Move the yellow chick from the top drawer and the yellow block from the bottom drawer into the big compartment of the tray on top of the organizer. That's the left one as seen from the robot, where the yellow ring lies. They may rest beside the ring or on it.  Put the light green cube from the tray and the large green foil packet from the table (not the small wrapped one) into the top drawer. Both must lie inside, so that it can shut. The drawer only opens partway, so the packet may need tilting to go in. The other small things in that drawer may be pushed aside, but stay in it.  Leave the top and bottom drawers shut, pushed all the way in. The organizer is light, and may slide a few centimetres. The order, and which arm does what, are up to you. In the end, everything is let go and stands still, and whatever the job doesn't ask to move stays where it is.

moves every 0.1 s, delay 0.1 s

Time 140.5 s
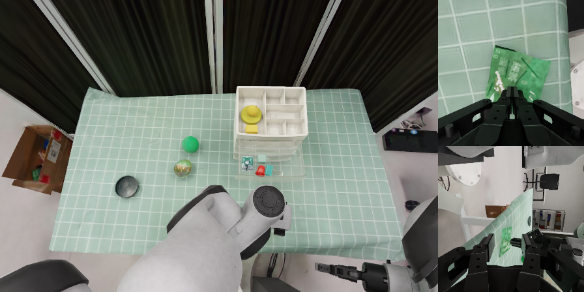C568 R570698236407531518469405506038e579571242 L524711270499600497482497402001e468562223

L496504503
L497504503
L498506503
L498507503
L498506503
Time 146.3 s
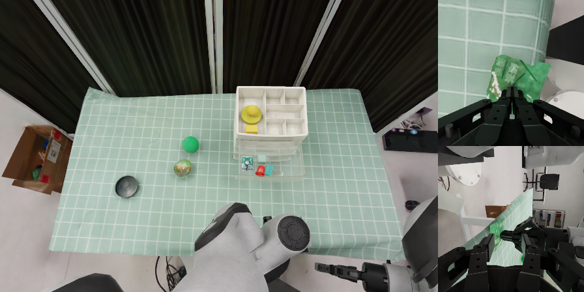C568 R570698236407531518469405506038e579571242 L536714256500600499507499400001e475563218

L498501500
L496491500
L494482500
L490470501
L488460502
R493504503 L479452504
R486509505 L469448505
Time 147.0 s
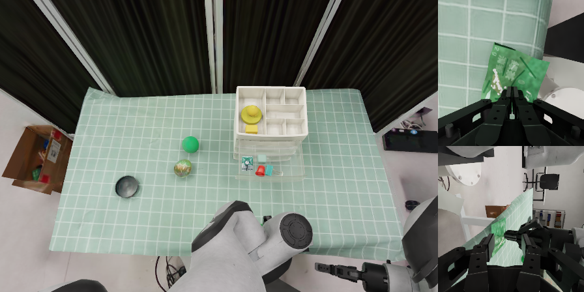C568 R570698236407531518469405506038e579571242 L535710256498600498508498400001e472561217

R486509505 L470459504
R482512506 L462463504
R480514507 L456467504502502498499
R479517508 L450468505502502498499
R483514506 L459473504502502498499
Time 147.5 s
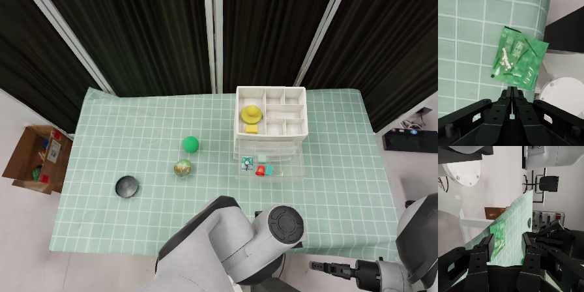C568 R566699237406531516470405506038e577571242 L528700258498600498509498400001e462556212

R483516505 L457471504502503498499
R483517505 L456470504502503499499
R481520506 L451468505502503499499
R485518504 L460473504502503499499
R485519503 L458472505503503498499
